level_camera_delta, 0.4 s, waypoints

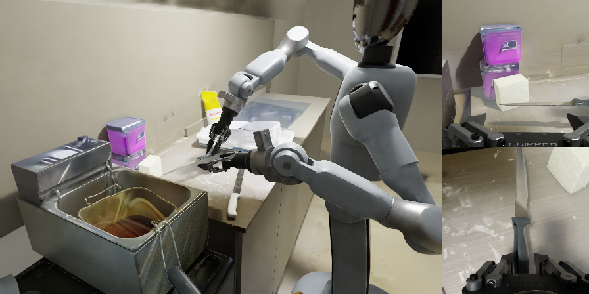R -43 461 1086, -43 84 -33, -71 -9 70, 27. L -39 392 857, -73 27 62, 65 3 76, 102. Camera 685, 0 37 93, 100 0 0

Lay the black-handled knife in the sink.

R538399513500533501473
